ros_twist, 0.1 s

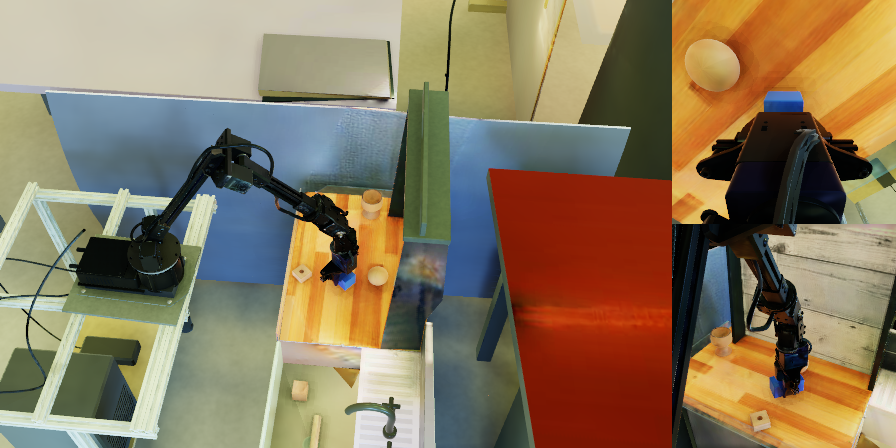R 345 80 121, 2 1 -100, -64 -77 -2, 30. Camera 432 -733 1310, -7 62 -78, 99 12 0

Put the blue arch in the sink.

twist: {linear: {x: 0.018, y: -0.210, z: 0.099}, angular: {x: 0.00, y: 0.00, z: 0.74}}
gripper: {position: 0.019}
